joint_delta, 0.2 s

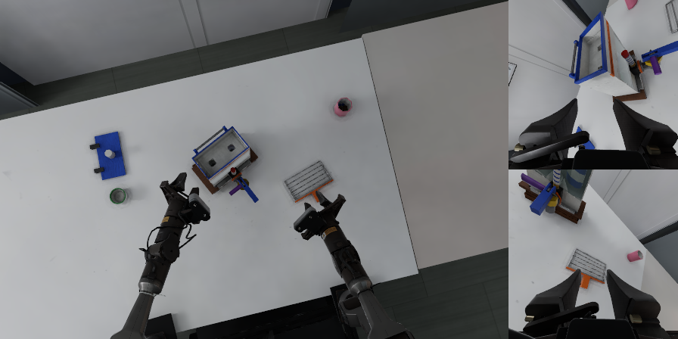R joints 12 70 -22 1 -4 -38, 311 -251 124, 76 10 -64, 50 -72 48, 45. L joints -29 93 -60 -46 0 97, 429 81 200, 76 -38 -52, -63 -31 -71, 61. Camera 237 -64 1499, 15 -3 -99, -22 -98 0

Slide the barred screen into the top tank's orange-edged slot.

R463495486586591501499 L469502569678335397499
